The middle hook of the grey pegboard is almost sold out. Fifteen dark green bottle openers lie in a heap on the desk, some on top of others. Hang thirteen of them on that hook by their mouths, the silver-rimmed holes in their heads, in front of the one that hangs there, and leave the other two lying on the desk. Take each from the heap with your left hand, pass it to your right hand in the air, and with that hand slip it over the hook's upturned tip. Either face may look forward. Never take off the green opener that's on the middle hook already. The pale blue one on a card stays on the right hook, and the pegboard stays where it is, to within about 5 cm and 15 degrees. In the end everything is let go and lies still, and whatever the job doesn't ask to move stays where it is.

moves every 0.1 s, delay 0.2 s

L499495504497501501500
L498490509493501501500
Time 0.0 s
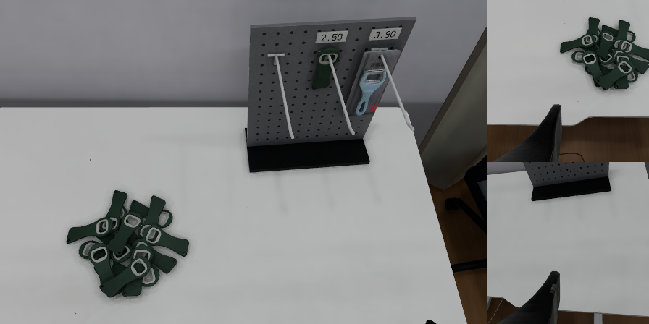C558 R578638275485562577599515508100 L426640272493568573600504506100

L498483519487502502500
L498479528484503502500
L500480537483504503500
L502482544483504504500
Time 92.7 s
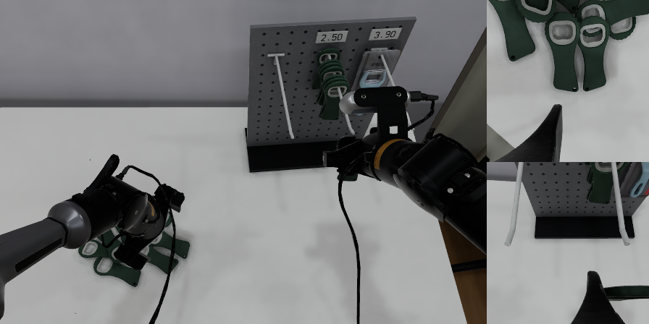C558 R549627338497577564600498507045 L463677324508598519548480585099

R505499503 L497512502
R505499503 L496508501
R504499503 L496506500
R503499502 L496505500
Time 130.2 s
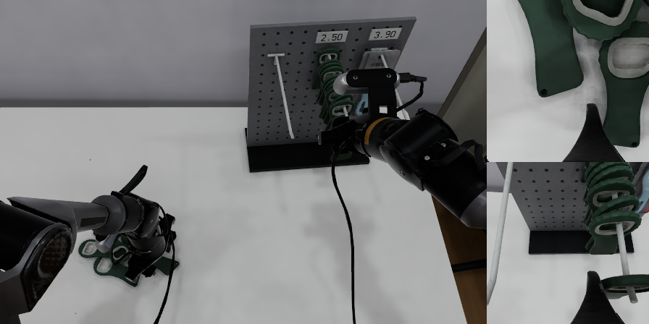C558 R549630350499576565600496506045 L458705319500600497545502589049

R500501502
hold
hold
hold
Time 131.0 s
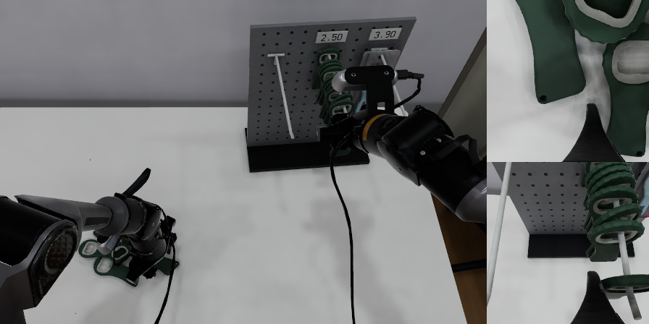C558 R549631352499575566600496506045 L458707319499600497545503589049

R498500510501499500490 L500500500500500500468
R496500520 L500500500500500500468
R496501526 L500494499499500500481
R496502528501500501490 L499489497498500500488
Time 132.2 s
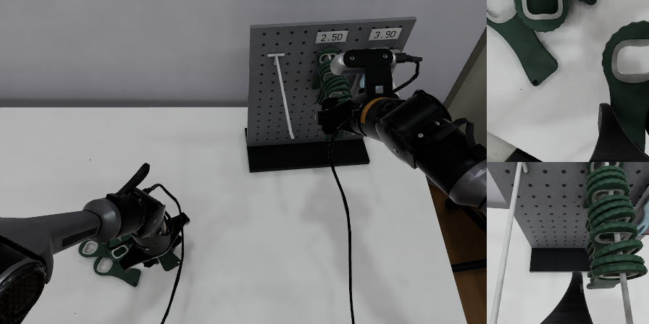C558 R548626355498573568600497507068 L463691319499600506580498560029

R469531440469526534500 L526470494516562505490
R456540444462533542500 L527469494517562506490
R449539444456537542500 L527469492518561507490
R447537444453538539500 L527468490519561507490
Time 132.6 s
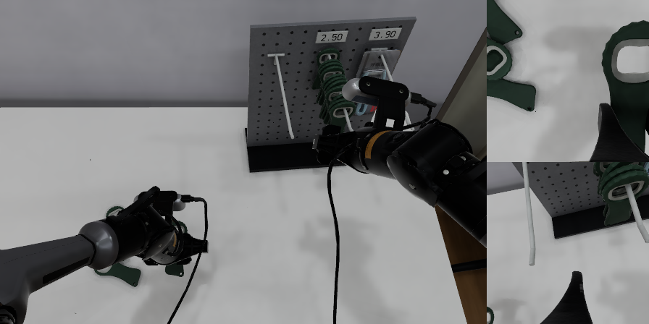C558 R541628336488583554596523486068 L471682316502598519600499493029

R447531443450538534500 L526468488520560508490
R447523443450537530500 L526468487521559508490
R453521455459528521500 L522473489518548507490
R458520467469519514500 L518477491515537505490
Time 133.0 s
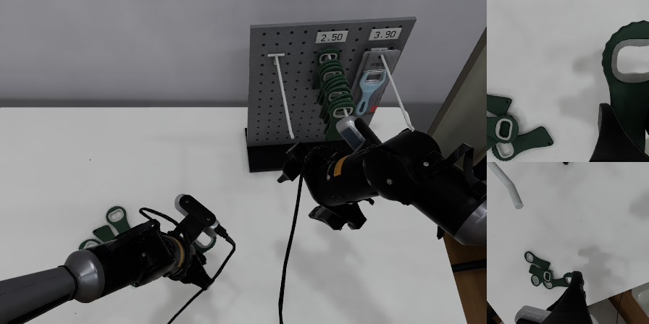C558 R523637321464591521563540433068 L479673313512594532573514433029

R474519480483508506500 L511484495510520502490
R485516489492502501500 L507490498506509499490
R494510493497500499500 L504493501503503498490
R498508493497500499500 L503493502502501498490
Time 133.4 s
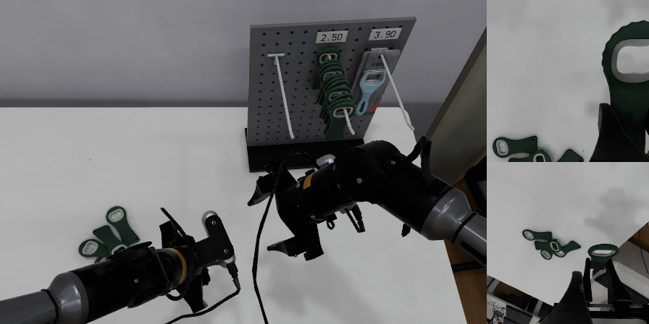C558 R511641312453588503542525413068 L485668309520590538541528413029

R500506494 L503493503502501498490
R500506494497500499500 L503493503502501497490
R500506494497500499500 L503494502
R501506494497500499500 L502496502
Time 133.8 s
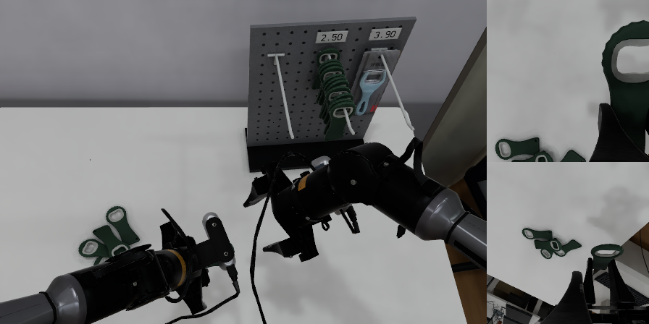C558 R509642312452588503542525413068 L485668309520590539540529413029

R501505494 L501498501
R500504495
R500502496
R500501497
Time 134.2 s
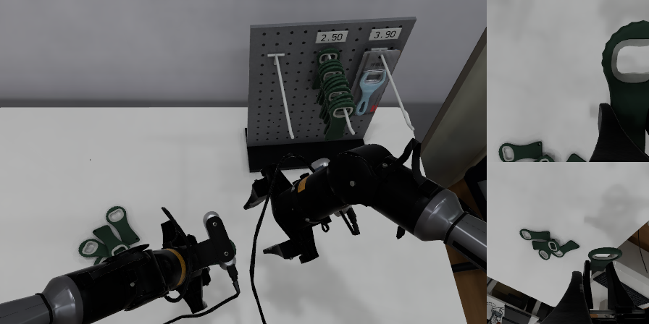C558 R510643312453588502542524413068 L485667310522589540539529413029

hold
hold
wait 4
R493508501501501500490
R485516501501502501490
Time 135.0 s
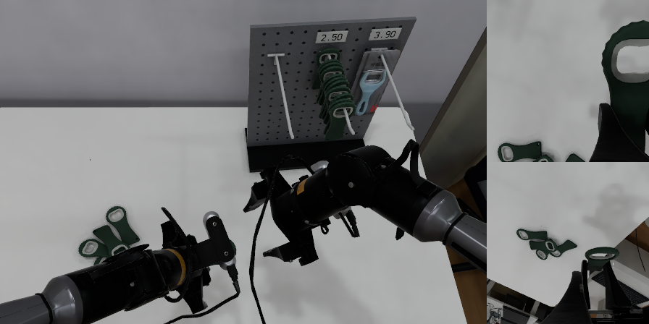C558 R510644311453588500543523413068 L486667310522589539539529413029

R474529501502502501495
R466538502502503501500
R466539500502502501500
R469536500
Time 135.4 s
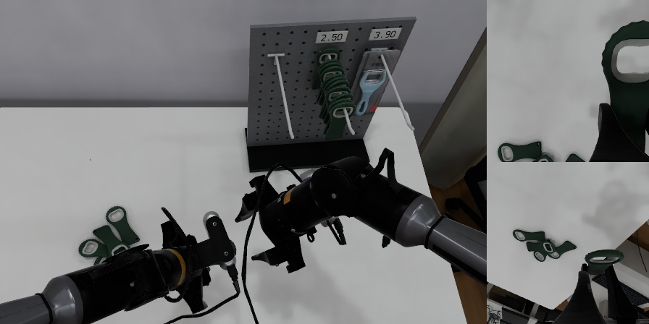C558 R504650310453588500542522412059 L486667310522589539539529413029

R478525501
R485517502501501501500
R492508502
R495503502
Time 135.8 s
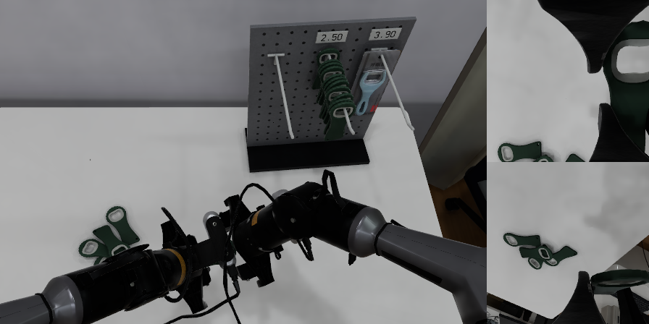C558 R495662308454589501542522412059 L486667310522589539539529413029

R497499503
R498498503
R498499504501500500474
R498499504501500500474
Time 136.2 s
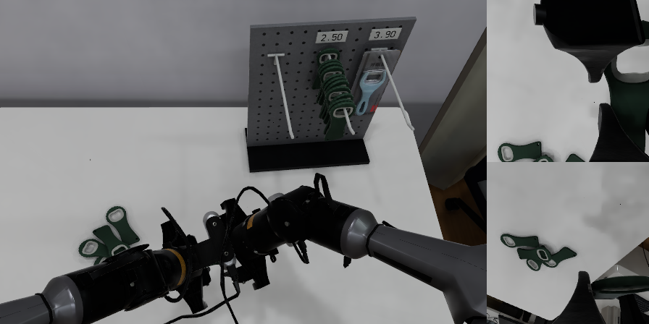C558 R494664308454589500541522412059 L486667310522589540539529413029

R499499501501499500487
R499499501501499500488
R499500500500499500488
R499500500500500500488
R501499500 L496499499499499500540
R502498500 L493497496499499500540
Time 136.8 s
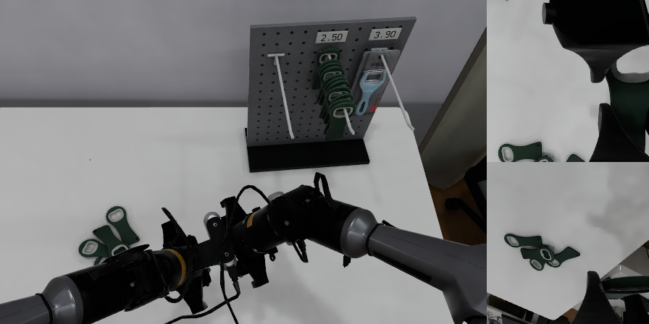C558 R494664309453588501540523411045 L486667309523589539538529412029

R512492503501499499490 L482495496497493501540
R522486506501498499490 L471495496493486502540
R537477513509490496490 L458501508487469502527
R550471521517483493490 L453506519482454501511
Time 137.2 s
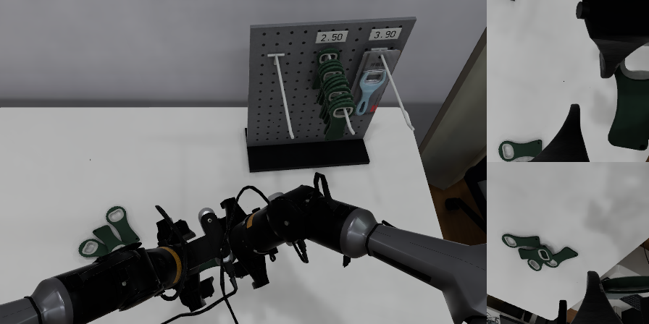C558 R495663309454589501541522412045 L484664310523589540543528414080

R559466529530472485490 L452510528479443500500
R564463536539464479490 L451516531478438500500
R566460538542461473490 L448519527478437500500
R567458537541462469490 L447519524478436501500
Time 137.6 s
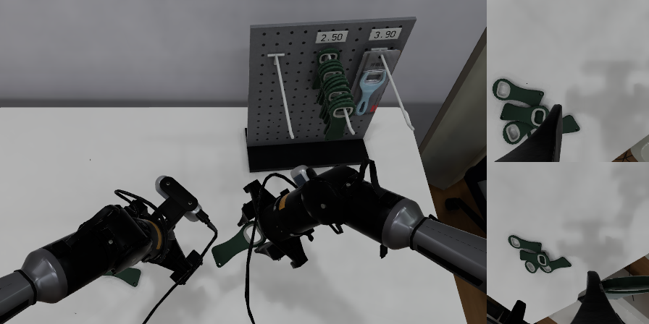C558 R510654315461592510561533428045 L469664318505594533581515444099

R567456533537465466490 L445519518478436501500
R568454531535468464490 L445519514479436501500
R564453529531473465490 L447521509480440501500
R560453528529477466490 L450524506481444501500
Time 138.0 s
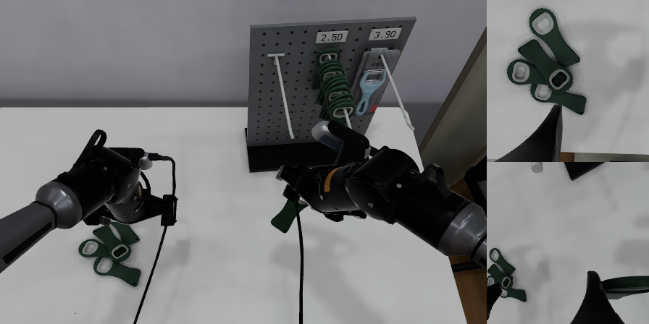C558 R530641326481591538593529477045 L451668329491599511599508512099

R543464526521485475490 L464529502485460500500
R528474526516491484490 L476534498489474500500
R513485520509496493490 L490529494493490500500
R504490515506499499490 L499522493495498500500
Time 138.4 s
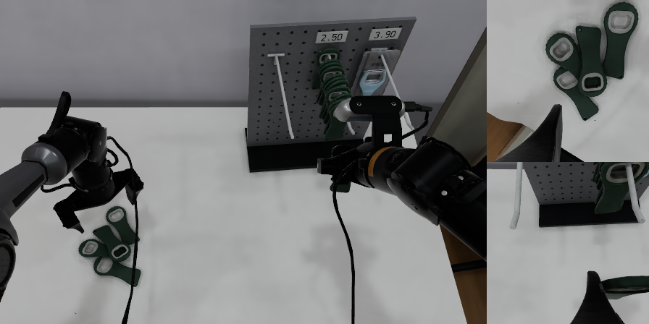C558 R548630335498581559600499505045 L436675332491599490576514563099

R500493510504499501490 L502514493497501500500
R501494507503499501490 L502511491496501500500
R501493506503500500490 L501509489495501500500
R501493505 L501508489495501501500
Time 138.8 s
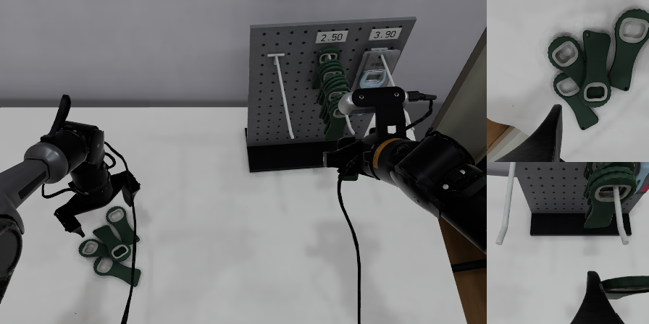C558 R549628338500578562600495507045 L434679333492599488572514567099

R500494504 L501509489495501501500
R501495504 L501509489495501501500
R500495503 L501507491496501500500
R500496503 L501504494
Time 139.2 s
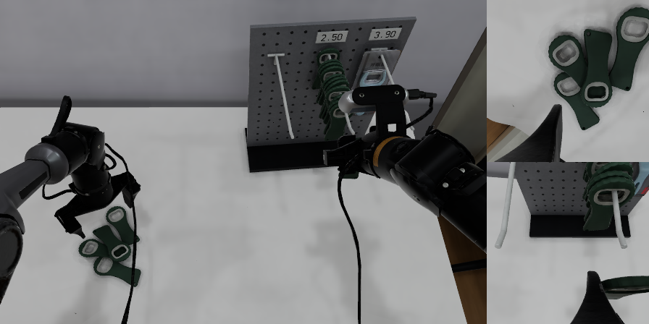C558 R550628339500578563600495507045 L434680332491599487572515567099

R500497502 L500501497
R501498501
hold
hold
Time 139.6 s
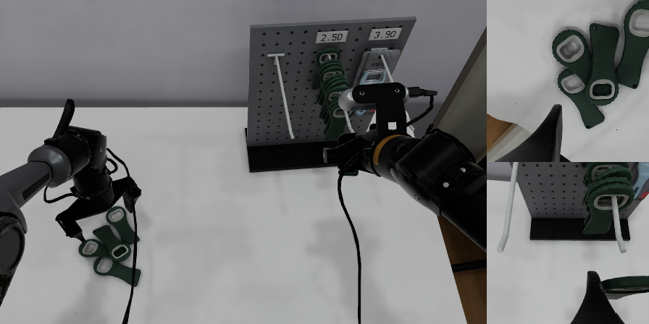C558 R549627340500577564600495507045 L434682331491599485573516567099

hold
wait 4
R499500503 L503507498502500502464
R499500507 L506514496503500504464
R498501512 L510525492506500505477
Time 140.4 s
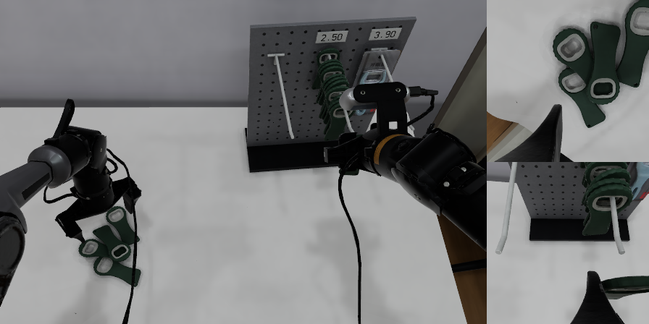C558 R550627340500577564600495507045 L435682330491598484573517566092

R497504515500499501490 L511532491508500506495
R496507516 L508535490507501504500
R496508516 L506534491506501503500
R496508515500499500490 L501530495504500501500
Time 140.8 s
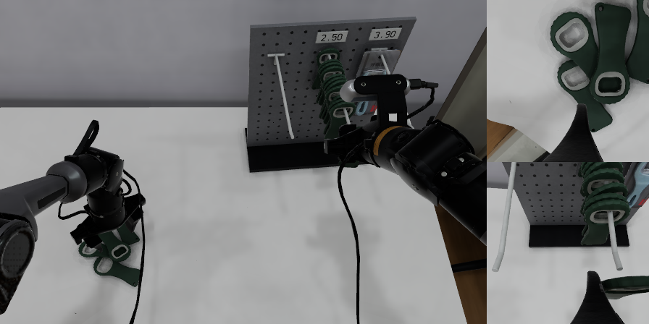C558 R550627344499576565600496506045 L438690325486598487573519566063

R496508514 L498527499
R496508513 L496520502502500500500
R497507513501499500490 L495516502
R498505510 L495509502
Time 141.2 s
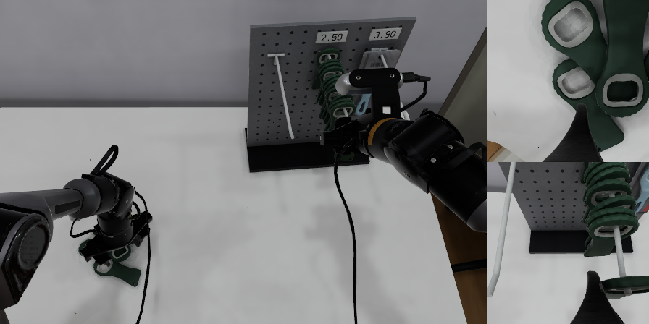C558 R549628348499576565600496506045 L439699322485598489573518566063

R498504507 L496505502501499500500
R499503504 L497502503
R499503502 L497501503
R499503501 L497501504
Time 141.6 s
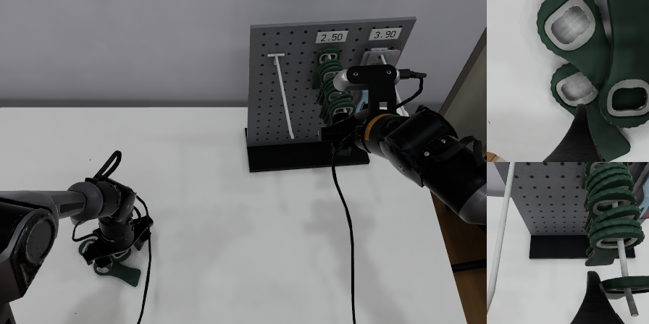C558 R549629352498575566600497506045 L439703322485598489574519565063

R499503501 L497501504
R499503501 L498500504
R499503500 L499500503
R499502500 L500500503
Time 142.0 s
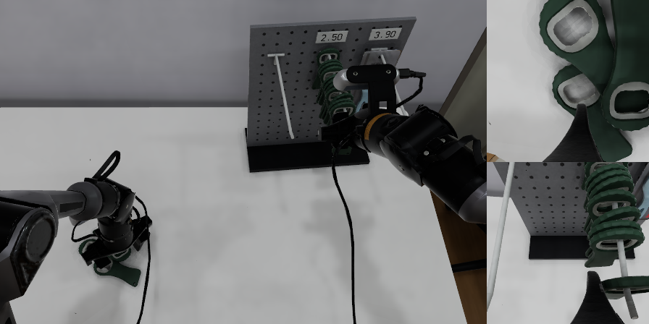C558 R549630352498575566600496507045 L438703322485598489574518565063

L500500502
hold
hold
hold
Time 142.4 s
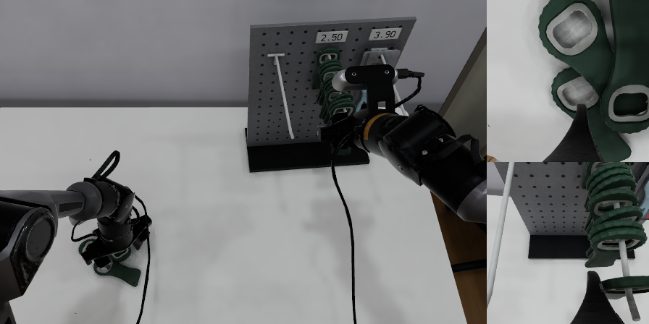C558 R549630352498575566600496507045 L438703322485598490573518566063

hold
R499500502 L500499501500500500469
R499500504 L500499501500500500469
R499500508 L500493500500500500483
R499500511 L499488499499500500489
R499500514 L493484509501501499489
